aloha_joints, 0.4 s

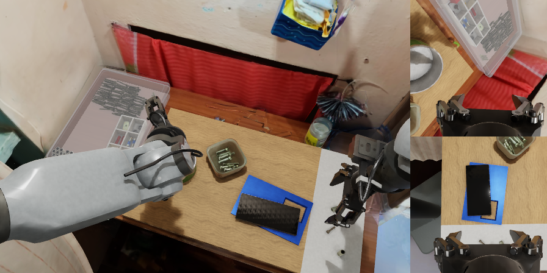R joints -51 -58 13 129 86 -30 -44, 289 -302 184, 10 14 -99, 84 -55 0, 89. L joints -66 -75 104 -108 82 -32 33, 605 -9 198, 78 -14 -61, 62 31 72, 88. Camera 123 27 896, 49 -14 -86, -27 -96 0
[-1.146, -1.302, 1.824, -1.882, 1.422, -0.566, 0.577, 0.99, -0.897, -1.012, 0.219, 2.257, 1.496, -0.527, -0.776, 1.00]

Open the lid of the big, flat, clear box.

[-1.160, -1.299, 1.833, -1.893, 1.416, -0.576, 0.607, 1.00, -0.897, -1.012, 0.219, 2.257, 1.496, -0.527, -0.776, 1.00]
